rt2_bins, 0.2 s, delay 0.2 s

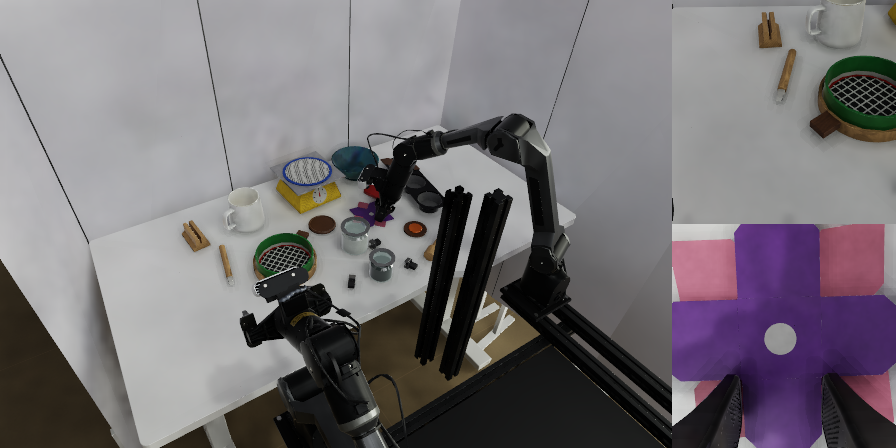R 396 -138 15, 20 16 -97, 63 -77 0, 34. L 110 308 205, 87 -2 -48, -2 -100 0, 100. Camera -393 497 848, 64 -40 -66, -53 -85 0

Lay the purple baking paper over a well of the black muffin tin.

0 130 119 139 128 129 128 175 128 128 128 128 128 128 0
